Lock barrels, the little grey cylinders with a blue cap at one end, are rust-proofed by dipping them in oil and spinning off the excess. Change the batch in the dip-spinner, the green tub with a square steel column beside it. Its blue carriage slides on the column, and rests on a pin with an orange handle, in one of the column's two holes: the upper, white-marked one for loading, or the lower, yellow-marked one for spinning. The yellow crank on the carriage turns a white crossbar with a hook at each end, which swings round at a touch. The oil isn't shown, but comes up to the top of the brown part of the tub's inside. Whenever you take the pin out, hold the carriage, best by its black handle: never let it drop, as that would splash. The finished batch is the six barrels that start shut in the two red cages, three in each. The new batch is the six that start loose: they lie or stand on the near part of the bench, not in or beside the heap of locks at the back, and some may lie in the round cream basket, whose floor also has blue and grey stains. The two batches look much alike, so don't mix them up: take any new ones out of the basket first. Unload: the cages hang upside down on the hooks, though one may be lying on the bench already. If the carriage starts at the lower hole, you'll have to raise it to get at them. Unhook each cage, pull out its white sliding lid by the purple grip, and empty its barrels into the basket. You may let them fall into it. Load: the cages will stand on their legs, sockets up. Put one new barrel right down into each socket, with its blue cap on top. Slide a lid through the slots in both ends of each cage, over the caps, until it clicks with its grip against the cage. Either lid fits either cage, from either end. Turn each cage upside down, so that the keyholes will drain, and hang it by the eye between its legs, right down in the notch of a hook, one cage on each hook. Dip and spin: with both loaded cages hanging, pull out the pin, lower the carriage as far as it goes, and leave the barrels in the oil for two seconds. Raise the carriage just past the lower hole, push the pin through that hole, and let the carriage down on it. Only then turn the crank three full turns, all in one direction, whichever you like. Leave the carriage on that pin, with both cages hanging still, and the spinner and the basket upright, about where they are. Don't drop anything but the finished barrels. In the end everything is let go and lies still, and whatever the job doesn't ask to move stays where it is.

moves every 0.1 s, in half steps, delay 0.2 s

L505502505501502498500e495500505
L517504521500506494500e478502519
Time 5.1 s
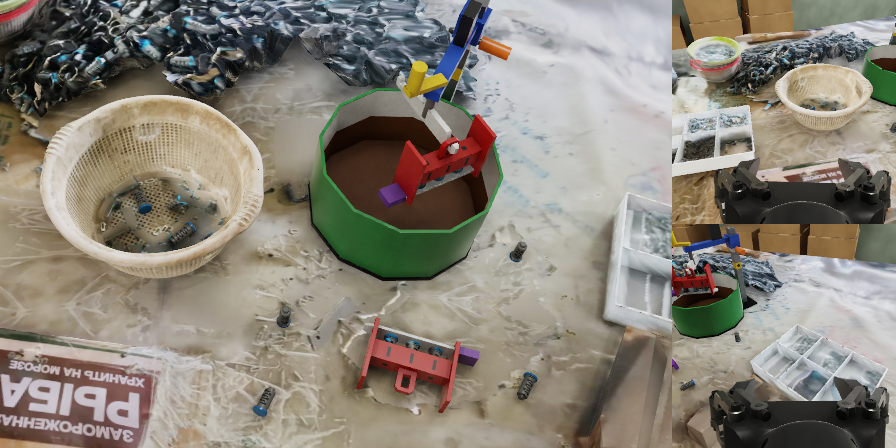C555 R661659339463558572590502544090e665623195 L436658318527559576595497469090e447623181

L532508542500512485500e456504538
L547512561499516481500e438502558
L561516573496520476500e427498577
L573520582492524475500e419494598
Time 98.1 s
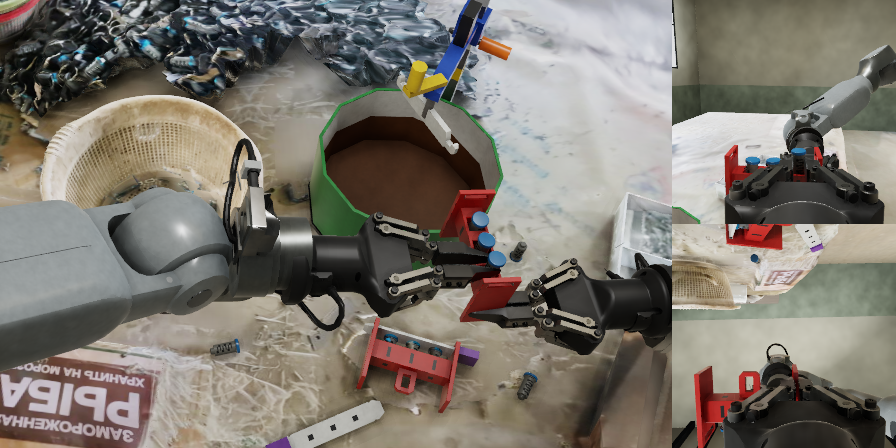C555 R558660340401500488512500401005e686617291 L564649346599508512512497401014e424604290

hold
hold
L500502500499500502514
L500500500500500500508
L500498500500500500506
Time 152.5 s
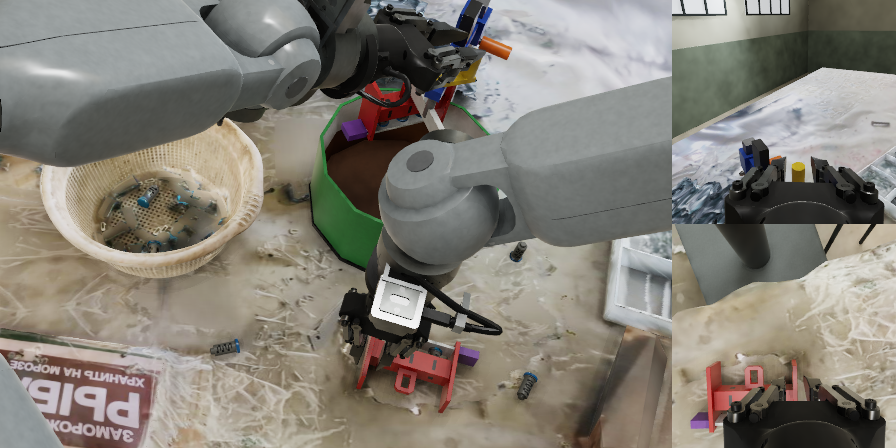C555 R542704345501600498403501525022e618576339 L562639407578534553556500417030e446577311

R501522498
R501512498e510528507
R498510499e515530506
R497508497499502502479
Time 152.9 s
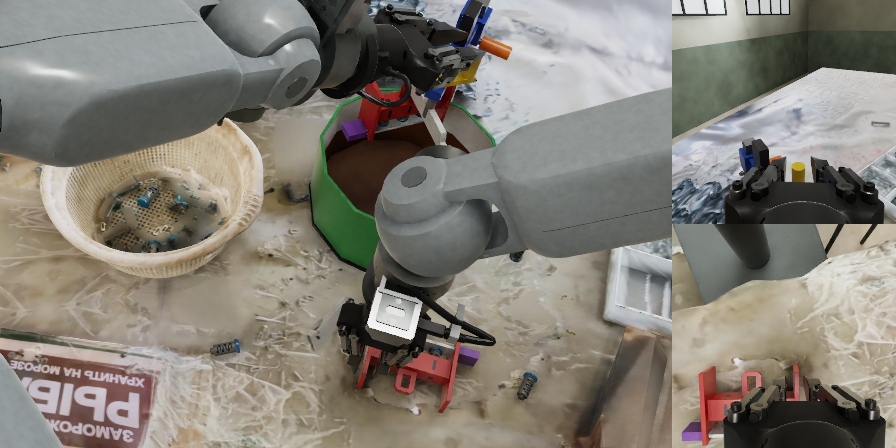C555 R543709345501600498403501525021e618580341 L562639407578534553556500417030e446577311

R498502499500500500479
R500500500500500500488
hold
hold
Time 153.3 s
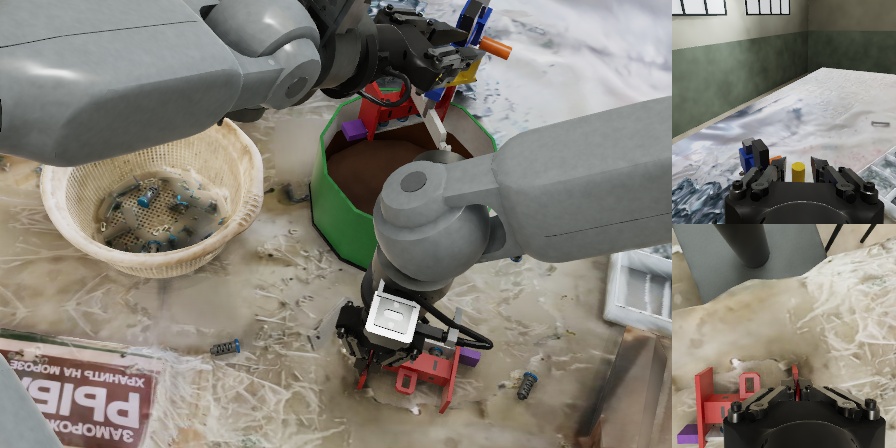C555 R542710344501600498403501526005e619583341 L562639407578534553556500417030e446577311

hold
R498488499
R500476500
R499466502
R499466504
R498466501e518496495
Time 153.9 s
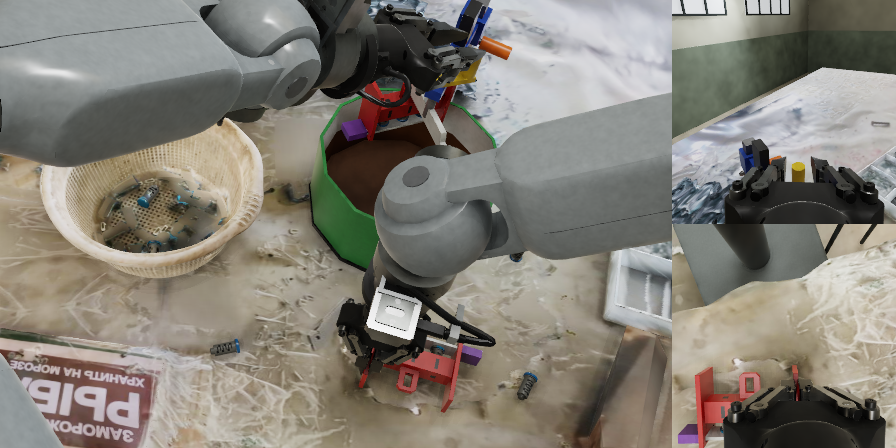C555 R543708344501600498403501526005e620582341 L562639407578534553556500417030e446577311

R499466502e520498495
R498468501
R500468500
R498478499
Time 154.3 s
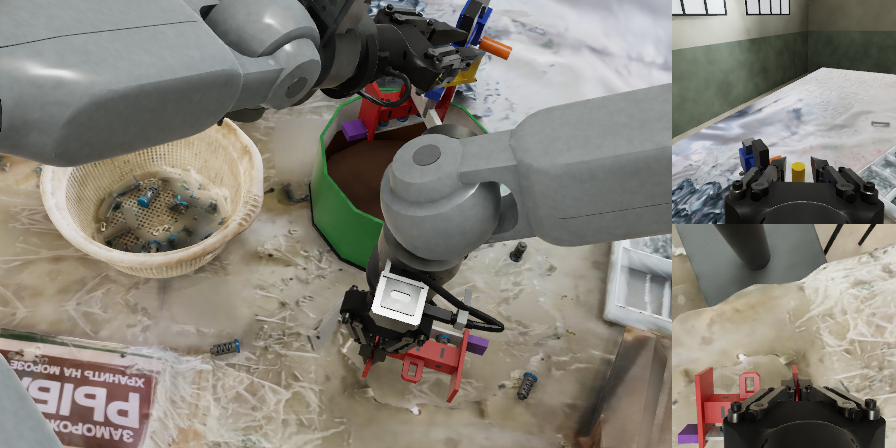C555 R543701345501600498403501526005e622580340 L562639407578534553556500417030e446577311

R498490501
hold
hold
hold
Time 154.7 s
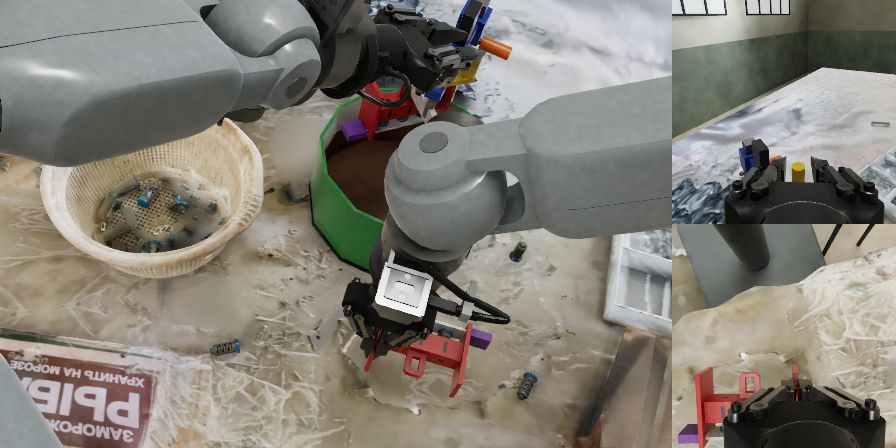C555 R542698345501600498403501526005e623578339 L562639407578534553556500417030e445577310

L487502503e495500495
L450504507501496504500e477500479
L397506511502492509500e452502456
L353510507503488511500e432506431
L318518497503486511500e419512409
L298528479499484512500e415522389
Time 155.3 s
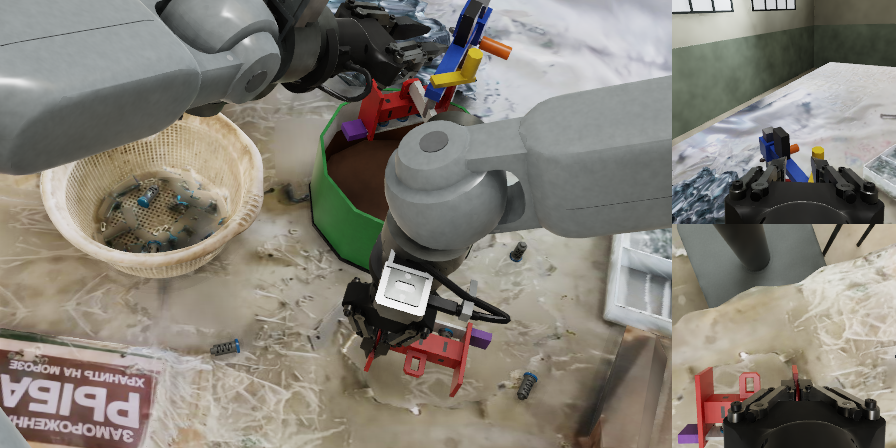C555 R542698345501600498403501526005e623578339 L547640409574537556559503419030e439578303

L288538462497482512500e416534375
L296548441495482509500e425546365
L309560424492482506500e438560358
L334568410489484503500e452570360
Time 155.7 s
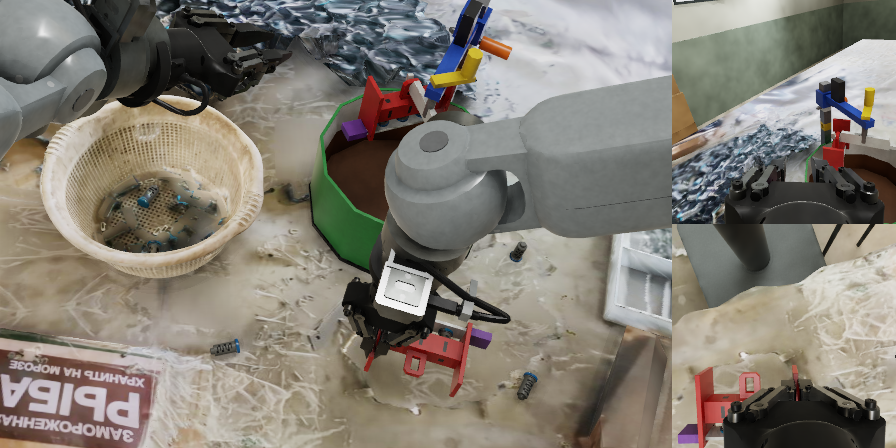C555 R542698345501600498403501526005e623578339 L506646403564543564568508427030e423583281

L365572404490486499500e469576367
L395574407489486495500e482578379
L427572413489490495500e493576396
L454558427491492493500e502566418
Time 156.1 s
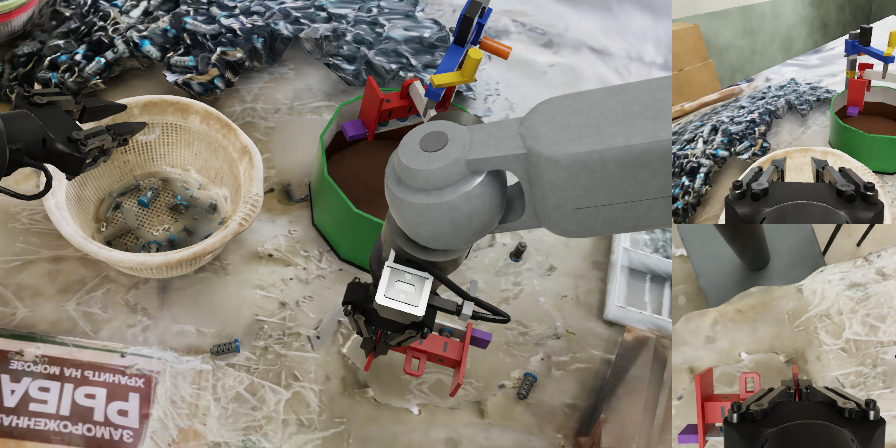C555 R542698345501600498403501526005e623578339 L473660385556549567575505434030e414597253

L471544446495494495500e506548440
L486528467e505530466
L499510487e501514488
hold
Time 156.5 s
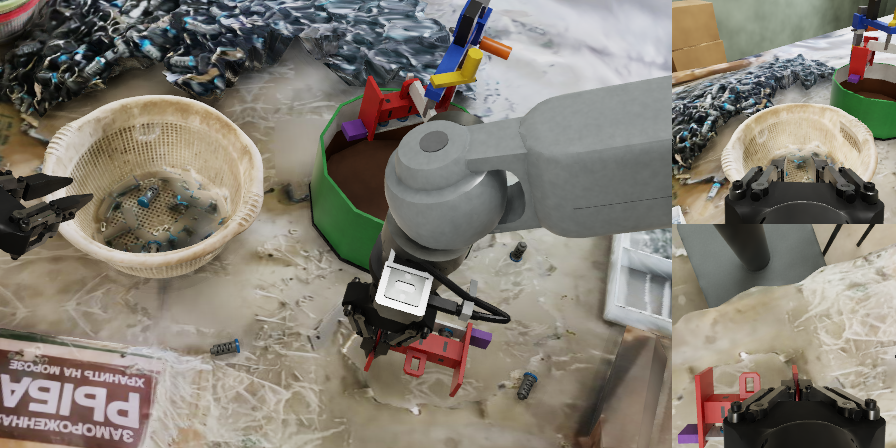C555 R542698345501600498403501526005e623578339 L464672372554550568579499439030e414609238

hold
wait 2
R490500497498500506496e506504500
R459498491491506518496e518516501
R419492484484514537496e534534503
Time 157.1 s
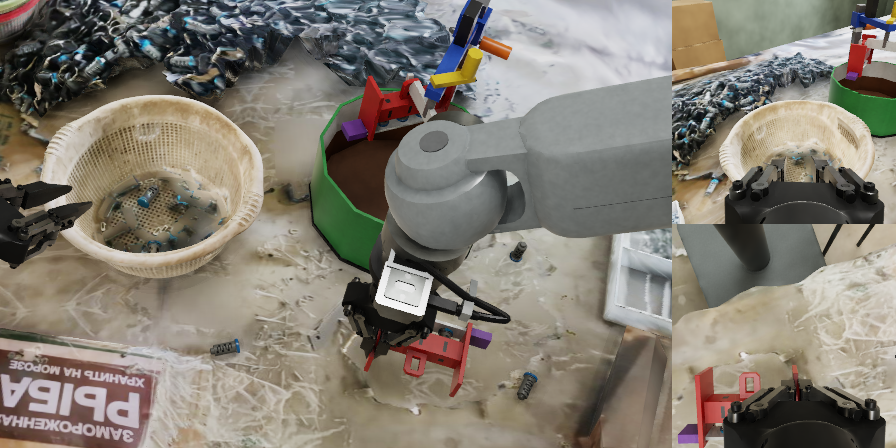C555 R542698345500600498403501526005e624579339 L464672371554550568579498439030e414610236

R385478489479522554496e549552501
R368454505473530567496e563564497
R366428533471538575496e571572493
R383402571472546577496e573574485
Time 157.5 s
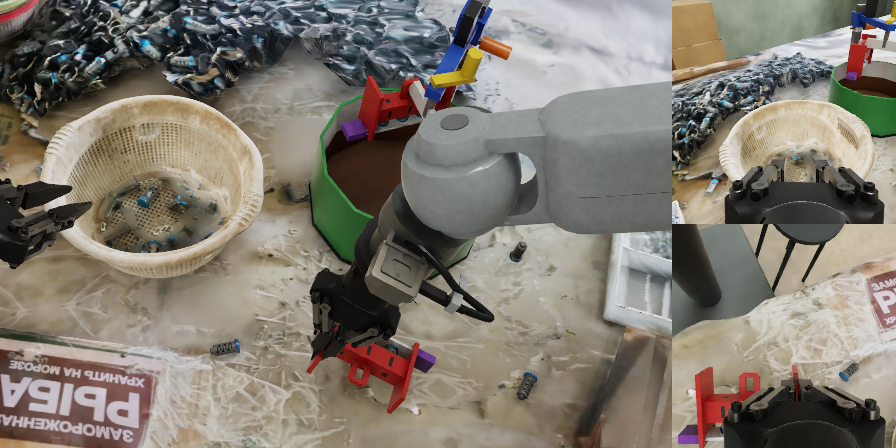C555 R523694342469594487410476537005e631585339 L464672371554550568579498439030e414610236

R411386604475552576496e574574479
R448382633478556571496e572568472
R488390646480556563496e564560470
R519408642486550552496e556550470
